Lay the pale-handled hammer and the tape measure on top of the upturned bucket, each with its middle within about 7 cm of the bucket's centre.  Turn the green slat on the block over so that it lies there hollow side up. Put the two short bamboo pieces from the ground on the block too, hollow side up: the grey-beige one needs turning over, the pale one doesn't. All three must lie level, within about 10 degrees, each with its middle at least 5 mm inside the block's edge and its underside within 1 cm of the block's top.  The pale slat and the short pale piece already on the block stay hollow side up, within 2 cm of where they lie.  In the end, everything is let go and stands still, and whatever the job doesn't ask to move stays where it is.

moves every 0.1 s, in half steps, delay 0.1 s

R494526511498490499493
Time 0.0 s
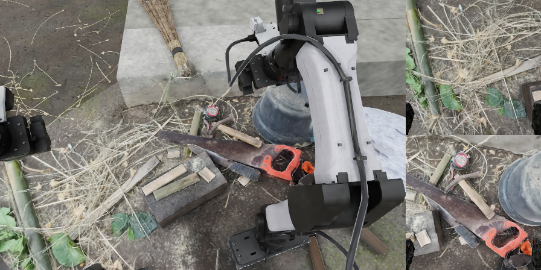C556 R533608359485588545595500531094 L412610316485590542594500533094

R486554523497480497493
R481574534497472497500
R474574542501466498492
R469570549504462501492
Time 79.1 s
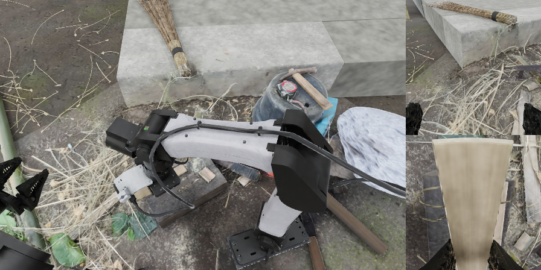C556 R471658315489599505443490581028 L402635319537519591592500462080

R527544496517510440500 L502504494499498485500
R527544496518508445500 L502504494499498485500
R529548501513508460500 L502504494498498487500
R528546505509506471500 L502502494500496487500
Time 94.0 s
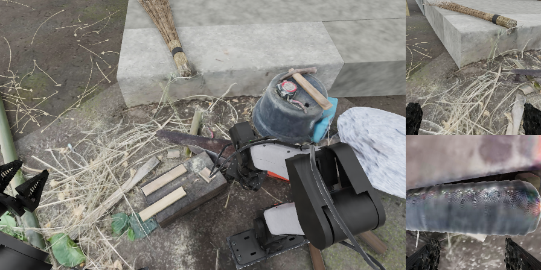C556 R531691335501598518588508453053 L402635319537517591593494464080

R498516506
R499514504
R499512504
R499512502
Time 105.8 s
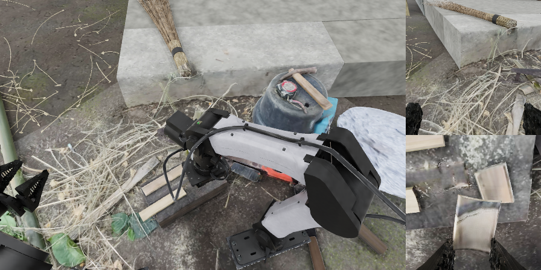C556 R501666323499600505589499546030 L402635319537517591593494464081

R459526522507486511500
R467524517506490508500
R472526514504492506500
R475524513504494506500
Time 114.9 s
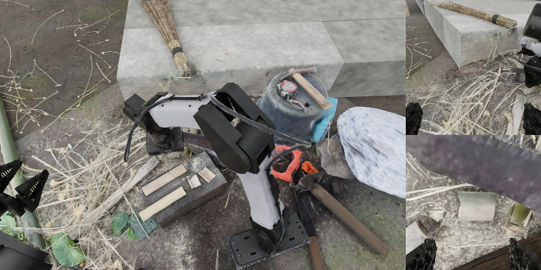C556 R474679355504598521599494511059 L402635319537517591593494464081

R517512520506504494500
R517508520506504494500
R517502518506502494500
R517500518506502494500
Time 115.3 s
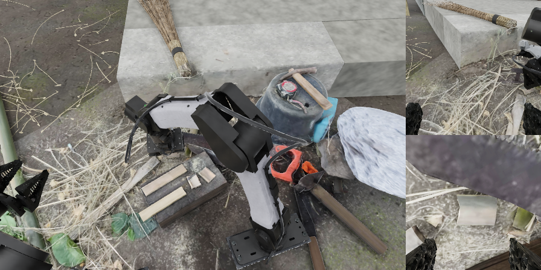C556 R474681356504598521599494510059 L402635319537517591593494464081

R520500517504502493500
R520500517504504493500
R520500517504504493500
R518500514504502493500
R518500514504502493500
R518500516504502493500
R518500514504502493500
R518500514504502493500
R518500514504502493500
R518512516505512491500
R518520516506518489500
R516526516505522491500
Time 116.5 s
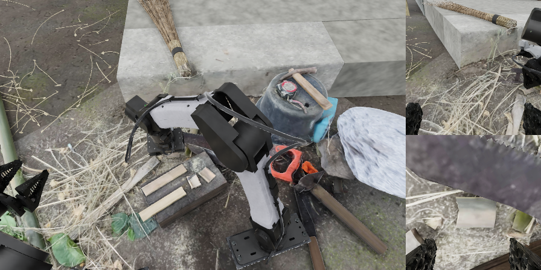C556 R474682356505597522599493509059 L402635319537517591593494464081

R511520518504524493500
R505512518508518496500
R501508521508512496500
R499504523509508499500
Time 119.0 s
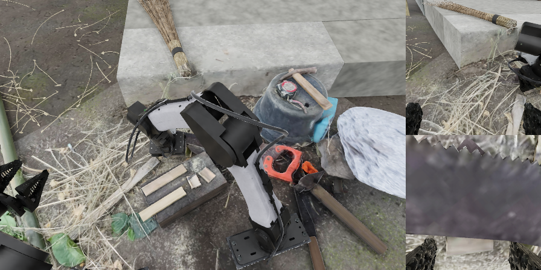C556 R476689359511597523599489498059 L402635319537517591593494464081

hold
R501504498
R499510497
R497514497
R496514499
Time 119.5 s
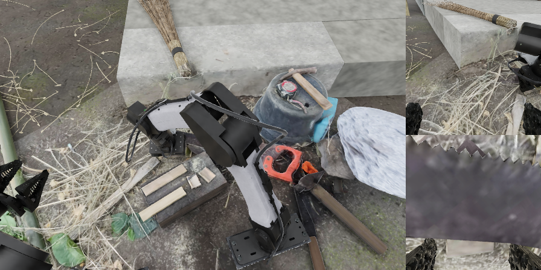C556 R476689359512597523599489498059 L402635319537517591593494464081

R494510500
R494508500
R494506500
R496504501
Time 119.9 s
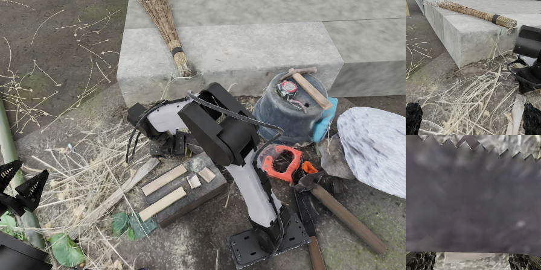C556 R476691359512597522599488497059 L402635319537517591593494464081

R496504499
R496502499
R496502499
R497502497
R497502497
R497502497
R496502499
R497502497
R497502497
R499502497
R499502497
R499502497500498500495
R499502497500498500495
R499502497500498500492
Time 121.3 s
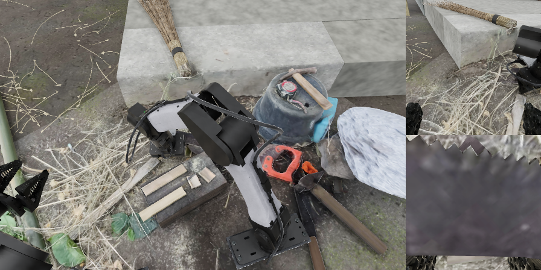C556 R476691359512597523599489497057 L402635319537517591593494464081

R499502497500498500492
R499502497500498500492
R499502497500498500492
R499502497500498500492
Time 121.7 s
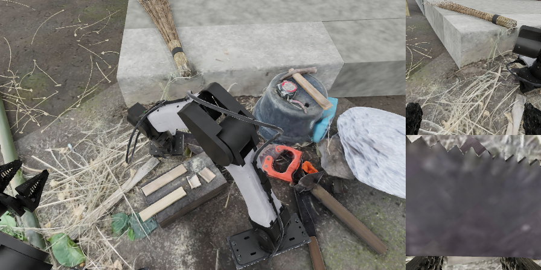C556 R475691360511597523599489497045 L402635319537517591593494464081

R499502496500498500492
R501502496500500500492
R503504497499500497492
R503504497499500497495
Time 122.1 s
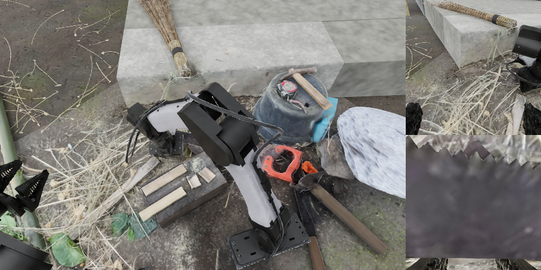C556 R475691360511597523599490497040 L402635319537517591593494464081

R504502495499500497495
R503502497499500497506
R505504497
R503502497
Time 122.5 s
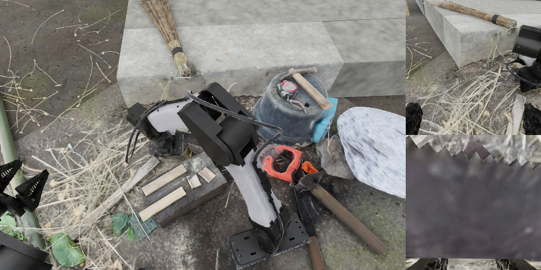C556 R475691360511597523599490497039 L402635319537517591593494464081

R503502497
R503502497
R503502497
R503502497
R503502497
R505502497
R505502497
R503502497
R503502497
R503502497
R501492490 L519502506502506501500
R499480483 L536504514501510503500
R499470477 L551506519501514503500
R496460473 L560506522503518505500
R495448477 L555504524503518505500
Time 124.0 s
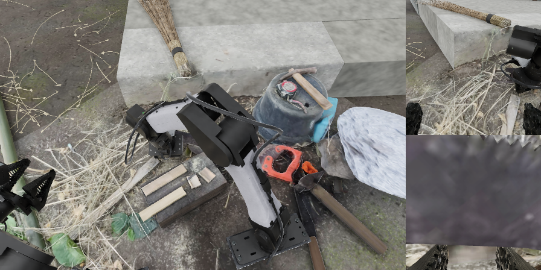C556 R475691358513597523599488497039 L407636320541517590591493460081

R495434484 L553506524503516505500
R493420489503500505500 L553508524503516505500
R492408493504500508500 L553506525504516506500
R490392491505500510500 L548506526504516508500
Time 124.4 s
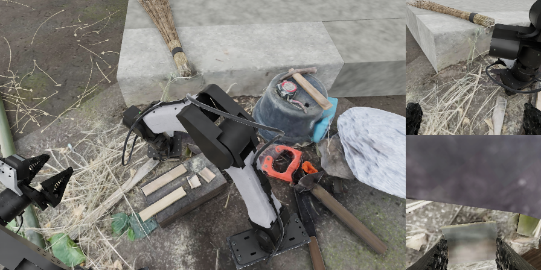C556 R475688356515597521599485498039 L417637323549517586587494451081

R492382485503500509500 L548506526504516508500
R492388479499496523500 L548504528504514508500
R495398477494492538500 L548506528504514508500
R496412473488490549500 L546506527504514508500
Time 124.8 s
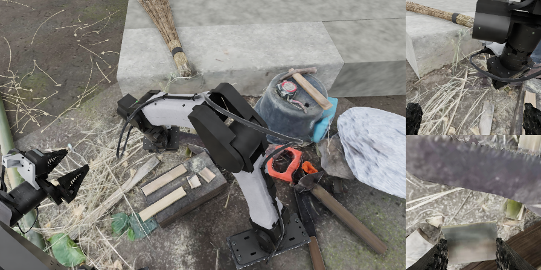C556 R473676356510597523600491498039 L426638326557516581582493443081

R496428473482486555500 L543506531503514509500
R486438479483484560500 L543508531503512509500
R475442479485482565500 L545508529505512512500
R469436477487480567500 L545506529505512512500
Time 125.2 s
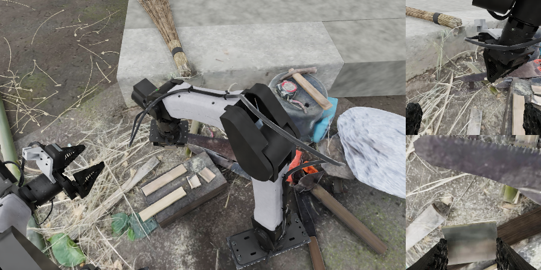C556 R476667353490598516599510499039 L435639329564516575576493436081

R465430478490480570500 L543502531506510513500
R464424482492478571500 L541502530507510511500
R464422480491478573500 L539504529507510511500
R464420480491478573500 L534500530509508511500
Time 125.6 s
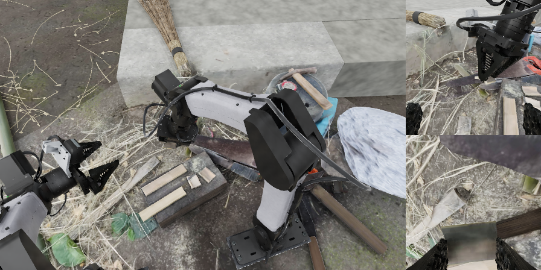C556 R476663351466594508594534500039 L443640331571517569570494429081

R465418478493476573500 L533502529507506511500
R466414476495476574500 L529506528506504508500
R468410475496476577500 L526508529504502508500
R470406476498476577500 L522508528504502508500
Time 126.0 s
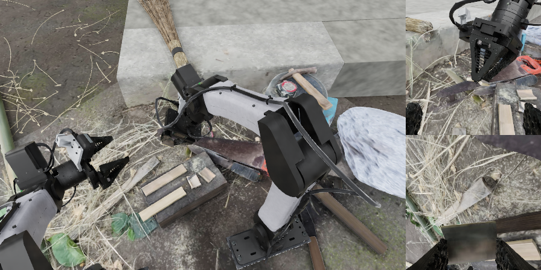C556 R475657350443582499582557499039 L449639334575517564566497425081

R473404474498476577500 L520506528503502505500
R473400474500476578500 L519506525503500505500
R475398473499476580500 L517504526504500506500
R478396472501476580500 L515504526506502506500
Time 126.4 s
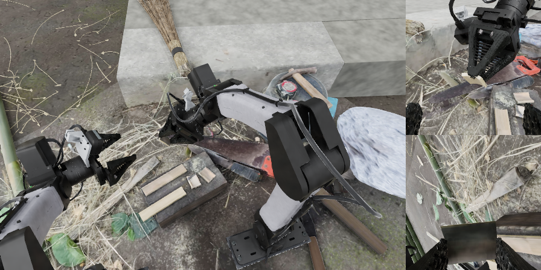C556 R473652349423563492564577497039 L454639336577517561563496422081

R481394473501478580500 L513504523504502506500
R482396471502478578500 L512502523504502506500
R484398472503478577500 L511498525508502507500
R483414474508480559500 L508496526508502507500
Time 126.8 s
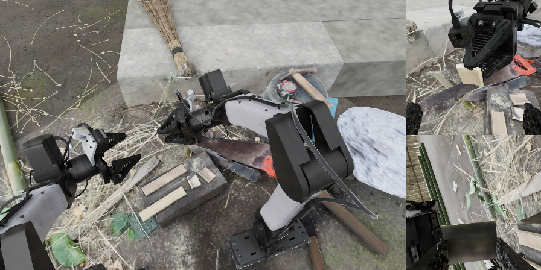C556 R471647347409539487540591492039 L456641336579517559560494420081

R485426476513482544500 L504494527510502508500
R490434480515484532500 L502490526510500509500
R491450476515486526500 L500488525510502509500
R494464473512486521500 L503490522510502508500
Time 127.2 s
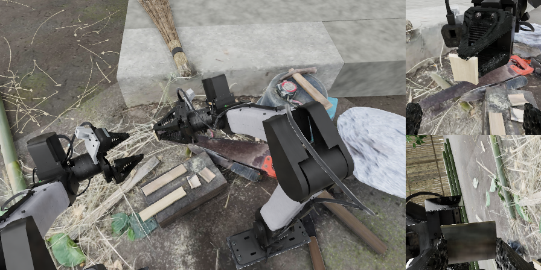C556 R469643347404526486527596492039 L458641337580517557559494419081

R493470470511486518500 L502496520508502507500
R493470470511486518500 L505500516506504506500
R493474470510486516500 L507498517508506507500
R496474473510486516500 L507496517508506507500
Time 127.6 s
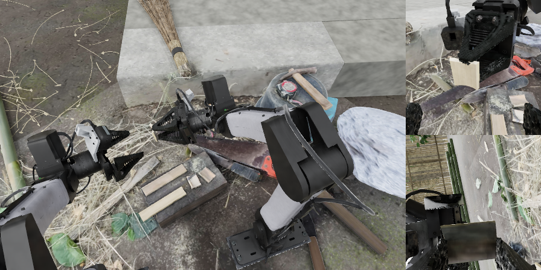C556 R468643347404523486525597493039 L458640338581517556558495419081

R497472476510486514500 L506496514508504507500
R497474476508486513500 L505496512506504506500
R498476474508486513500 L505496512507502504500
R500476475508486513500 L505494512507502504500
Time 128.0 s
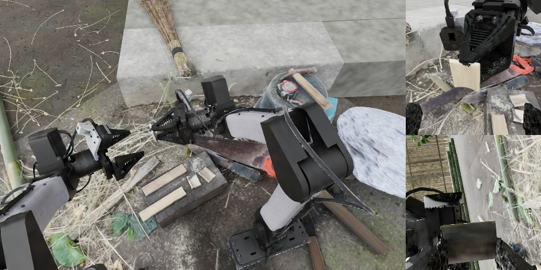C556 R468643347404523486524597494039 L458640339581518556557495418081

R500476475508486513500 L505496512507502504500
R500476475508486513500 L505496512507502504500
R500476475508486513500 L505496512507502504500
R500476475508486513500 L505496512509502505500
R500476475506486513500 L505496512507502504500
R500476475506486513500 L502494513509502505500
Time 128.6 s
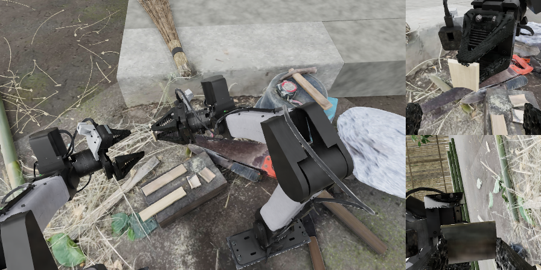C556 R468642347404523486523597494039 L458641339582518555557495418081

R499478477507488511500 L500494513509500505500
R499480477507488511500 L500494513509500505500
R499480477507488511500 L500494513509500505500
R500480479505490510500 L500494513509500505500
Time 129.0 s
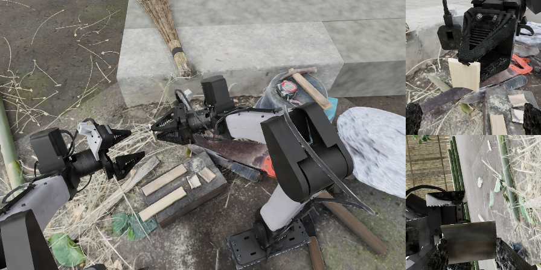C556 R468642346404522485523597495039 L459641339582518555557495418081

R500480479505490510500 L500494513509500505500
R500480479505490510500 L500492513509500505500
R500478479505488510500 L500492513509500505500
R500478479505488510500 L498494512507500504500
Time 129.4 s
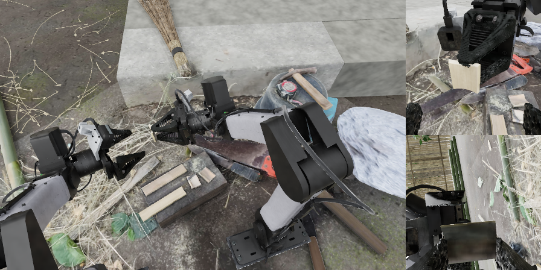C556 R468642346403522485523597495039 L459641339582518555556495417081

R500478479505488510500 L496494511507500504500
R500478481506490508500 L496494511507500504500
R500478481506490508500 L499494510507500504500
R500480481506490508500 L499496508507500504500
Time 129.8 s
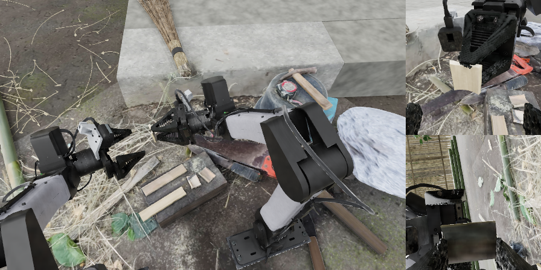C556 R468642346403521485522597495039 L459641339582518555556495417081

R500478481506490508500 L498496508507500504500
R500480481506490508500 L498496508507500504500
R500480481506490508500 L499496508507500504500
R500480481506490508500 L499496508507500504500
R500480481506490508500 L499496508507500504500
R500478481506490508500 L498496508507500504500
R501480484506490508500 L499496508507500504500
R502482486506492508500 L498496508507500504500
R501484490506494506500 L498496508507500504500
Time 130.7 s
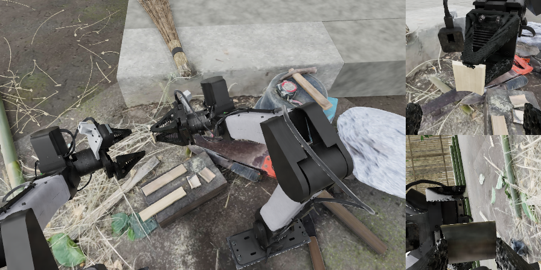C556 R468642345404520483521598495039 L459640339582518555556496417081

R501484492506496506500 L498496508507500504500
R501486492506496506500 L498496508505500504500
R502486492506496506500 L498494508505500504500
R502486492505496504500 L498496508505500504500
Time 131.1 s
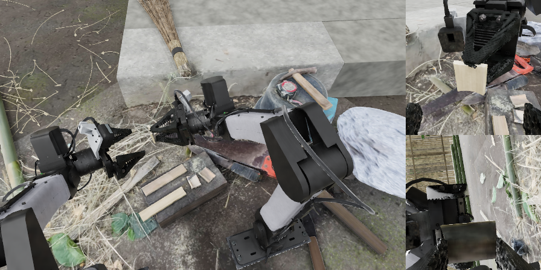C556 R468641345404519482521598496039 L459640339582518555556497417081

R502486492505496504500 L498498506
R502486492505496504500 L499500504
R502486492505496504500 L499498504
R502486492503496503500 L499498504
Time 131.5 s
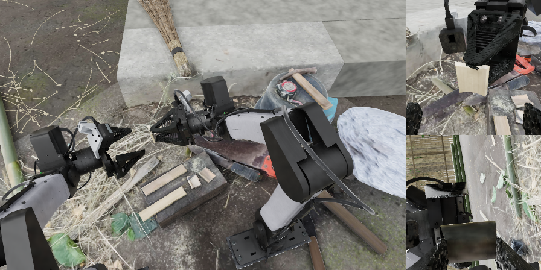C556 R468641345404519482520598497039 L459640340582518555556498417081

R502486492503496503500 L515504513501508503500
R502486492 L527510519501516503500
R502486492503498505500 L525510519502516501500
R502486492 L525512512500516500500
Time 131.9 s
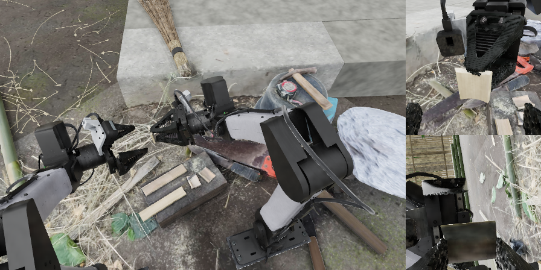C556 R468641345404519482520598497039 L461641342584518551552500415081

R501486492503498505500 L523510507498516499500
R500484494503496503500 L523506505498516499500
R502484494505496504500 L522506503497512497500
R502484494505496504500 L521506499495508496500
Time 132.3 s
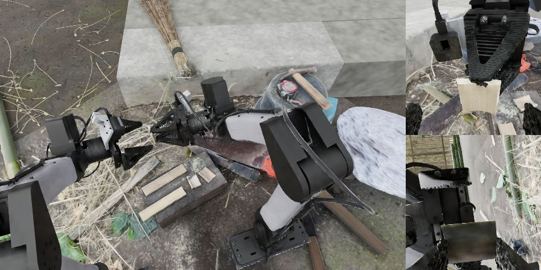C556 R468642345404519482520598496039 L464642345587518546546502411081

R500484494505496504500 L518506497495504496500
R502484494503498503500 L515502501
R500484494 L511502504
R500484494503496503500 L510504503
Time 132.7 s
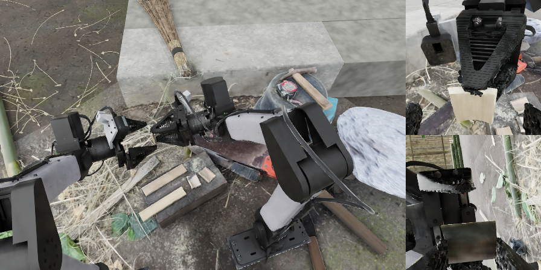C556 R468642344404519482520598497039 L467642345588518543544502410081

R502484494503496503500 L510508503
R502484494 L508510502494498498500
R502484494503498503500 L506512502494498498500
R502482494503498505500 L504514501492498499500
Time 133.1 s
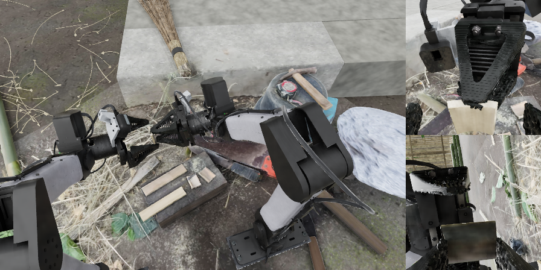C556 R468642344404520482520598497039 L468641346589517542543502410081

R501482496504498506500 L503514499492496499500
R501482496504498506500 L501514498492496499500
R502482494505498504500 L500514500492496499500
R502484494503498503500 L498514499494496500500
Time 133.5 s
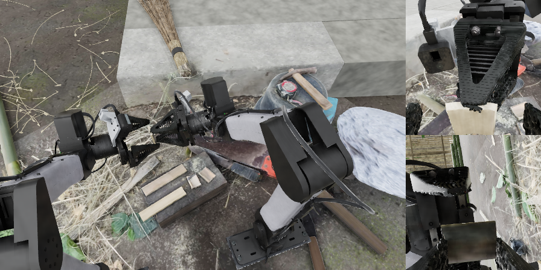C556 R468642344404519482520598497039 L468641346589517542542502409081

R502484494503496503500 L500514500494496500500
R502484494503498503500 L498514499494496500500
R502484494503498503500 L498514499494496500500
R502484494505496504500 L501514498492496499500
R502484494505498504500 L501514498492496499500
R502484494503498503500 L499514497492496499500
R502484494503498503500 L499514497494496500500
R502484494503498503500 L501514498494496500500
R502484494503498503500 L499516497494496500500
R502484494503498503500 L499520497494496500500
R502484494503498503500 L499522497492496499500
R502484494503498503500 L499524497492496499500
